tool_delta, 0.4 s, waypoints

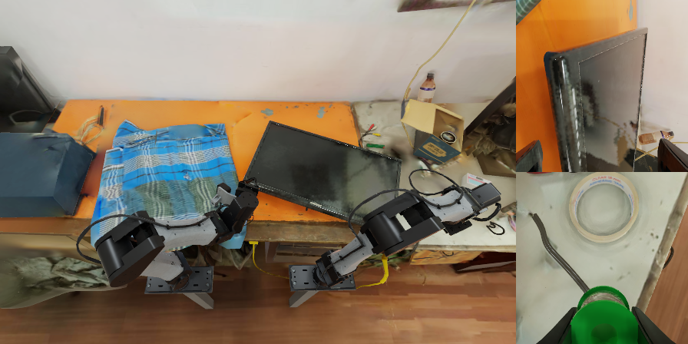R 625 822 333, 43 89 18, 37 1 -93, 33. L -6 823 441, 26 43 86, 17 -90 40, 72. Camera 940, 2 85 53, 100 -2 0

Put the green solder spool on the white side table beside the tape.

R502507521499498502494 L501499500500501500501
